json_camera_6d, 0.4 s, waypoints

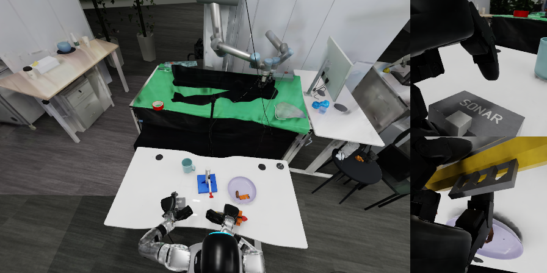R 118 478 1068, -16 66 74, 13 -73 68, 27, tips -9 67 131, -8 104 129, -48 45 62. L -172 405 1086, 12 32 94, 4 94 -33, 72, tips 2 -44 133, -1 -128 133, -40 -46 63. Camera 1163, 2 -66 -75
{"right": {"position": [0.118, 0.478, 1.068], "rotation": [-0.978, -0.206, -0.027, 0.135, -0.725, 0.675], "gripper": 0.027, "thumb": [-0.009, 0.067, 0.131], "index": [-0.008, 0.104, 0.129], "middle": [-0.048, 0.045, 0.062]}, "left": {"position": [-0.172, 0.405, 1.086], "rotation": [0.992, -0.077, -0.097, 0.041, 0.944, -0.328], "gripper": 0.072, "thumb": [0.002, -0.044, 0.133], "index": [-0.001, -0.128, 0.133], "middle": [-0.040, -0.046, 0.063]}}

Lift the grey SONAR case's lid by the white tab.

{"right": {"position": [0.102, 0.457, 1.030], "rotation": [-0.886, -0.348, -0.308, 0.088, -0.776, 0.624], "gripper": 0.000, "thumb": [-0.009, 0.067, 0.131], "index": [-0.008, 0.104, 0.129], "middle": [-0.048, 0.045, 0.062]}, "left": {"position": [-0.173, 0.361, 1.091], "rotation": [0.999, -0.050, 0.009, 0.049, 0.891, -0.451], "gripper": 0.061, "thumb": [0.002, -0.046, 0.133], "index": [0.000, -0.127, 0.133], "middle": [-0.040, -0.046, 0.063]}}
